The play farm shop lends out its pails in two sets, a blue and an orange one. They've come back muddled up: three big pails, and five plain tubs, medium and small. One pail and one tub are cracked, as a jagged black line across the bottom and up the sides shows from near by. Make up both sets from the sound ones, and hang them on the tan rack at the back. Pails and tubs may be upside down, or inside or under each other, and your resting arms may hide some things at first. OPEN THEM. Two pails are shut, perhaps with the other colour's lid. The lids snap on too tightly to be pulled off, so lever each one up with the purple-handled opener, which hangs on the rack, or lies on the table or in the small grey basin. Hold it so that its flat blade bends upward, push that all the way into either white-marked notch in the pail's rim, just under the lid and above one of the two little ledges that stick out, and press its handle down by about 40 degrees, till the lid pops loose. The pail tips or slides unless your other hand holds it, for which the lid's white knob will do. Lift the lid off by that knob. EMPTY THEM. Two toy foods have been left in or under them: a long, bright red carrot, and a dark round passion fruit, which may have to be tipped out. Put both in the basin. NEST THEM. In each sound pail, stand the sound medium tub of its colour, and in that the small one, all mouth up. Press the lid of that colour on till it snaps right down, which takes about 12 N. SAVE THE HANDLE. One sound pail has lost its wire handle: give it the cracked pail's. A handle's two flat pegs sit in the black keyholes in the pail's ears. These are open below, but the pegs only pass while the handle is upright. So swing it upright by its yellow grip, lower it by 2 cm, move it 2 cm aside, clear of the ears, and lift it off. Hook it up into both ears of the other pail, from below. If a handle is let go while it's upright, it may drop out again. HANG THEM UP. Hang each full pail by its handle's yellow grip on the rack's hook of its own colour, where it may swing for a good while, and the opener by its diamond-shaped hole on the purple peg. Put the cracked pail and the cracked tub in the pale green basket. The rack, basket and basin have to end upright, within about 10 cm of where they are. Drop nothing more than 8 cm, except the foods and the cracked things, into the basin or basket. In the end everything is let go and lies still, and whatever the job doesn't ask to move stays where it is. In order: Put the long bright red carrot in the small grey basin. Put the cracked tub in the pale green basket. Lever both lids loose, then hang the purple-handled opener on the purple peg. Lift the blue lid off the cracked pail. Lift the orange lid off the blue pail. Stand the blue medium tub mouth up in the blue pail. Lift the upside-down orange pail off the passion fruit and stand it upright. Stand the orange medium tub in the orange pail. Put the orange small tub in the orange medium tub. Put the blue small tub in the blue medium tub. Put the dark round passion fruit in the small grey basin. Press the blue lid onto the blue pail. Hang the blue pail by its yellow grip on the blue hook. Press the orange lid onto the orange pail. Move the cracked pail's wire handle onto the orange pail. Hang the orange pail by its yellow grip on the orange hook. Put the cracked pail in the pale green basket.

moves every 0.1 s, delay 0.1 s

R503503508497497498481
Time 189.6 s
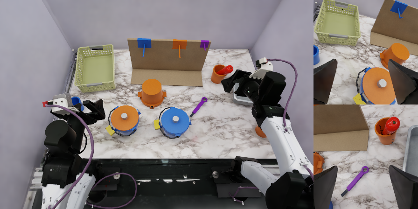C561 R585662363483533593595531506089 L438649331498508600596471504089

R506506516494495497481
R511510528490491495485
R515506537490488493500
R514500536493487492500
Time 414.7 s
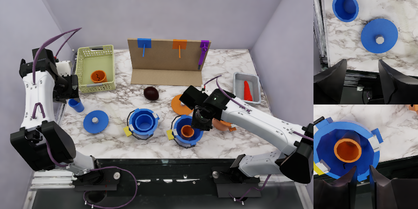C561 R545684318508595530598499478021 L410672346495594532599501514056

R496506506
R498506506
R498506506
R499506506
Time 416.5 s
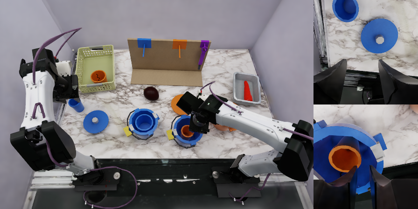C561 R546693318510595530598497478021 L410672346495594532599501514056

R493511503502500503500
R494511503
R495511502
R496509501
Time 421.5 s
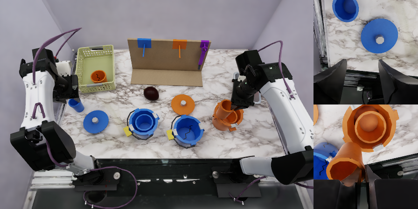C561 R582666333509596528597499475008 L410672346495594532599501514056

R524504513505495501493
R518503513505495501493
R513503511504495501493
R511503510504496501493
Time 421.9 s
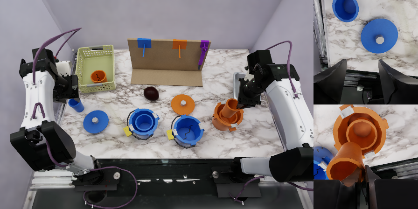C561 R589667335508595529597499476008 L410672346495594532599501514056

R510503509504496501493
R510503509503497500493
R509503509503497500493
R509503509503497500493
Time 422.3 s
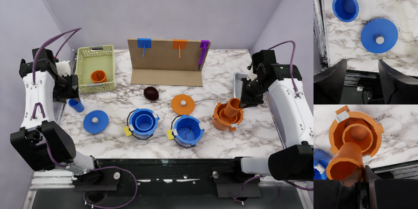C561 R592668336508595529597499476008 L410672346495594532599501514056

R509502508504497501493
R507501507504498501493
R505500506504498501493
R502499505503498501493
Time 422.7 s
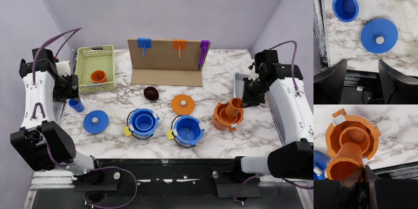C561 R594669337508595530597499477008 L410672346495594532599501514056

R502500505503498501493
R502500504503498500493
R502499504503498500493
R502499504503498500493
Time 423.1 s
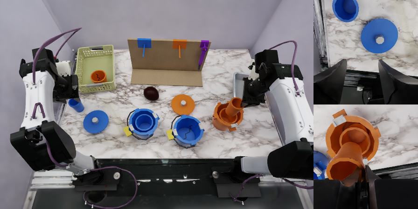C561 R594670338507595530598500478008 L410672346495594532599501514056

R501498503
R500498501
hold
R499498499
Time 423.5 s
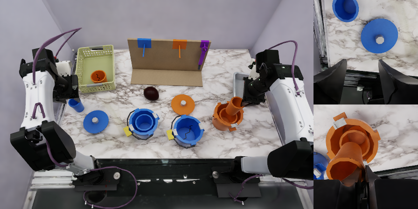C561 R594670339507595531598500479008 L410672346495594532599501514056

R499498499
R500498499
hold
hold
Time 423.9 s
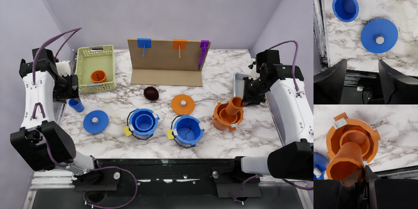C561 R594669339507594533598500479008 L410672346495594532599501514056

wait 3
R499505499499501499493
R499511499
R498522498499501497493
R499529499500501496493
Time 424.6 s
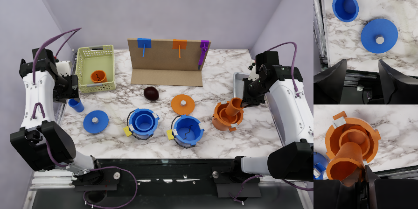C561 R594672338506595530598500479008 L410672346495594532599501514056

R499535501501501496493
R501535505502501497493
R502526508503502497493
R502523509504501498493
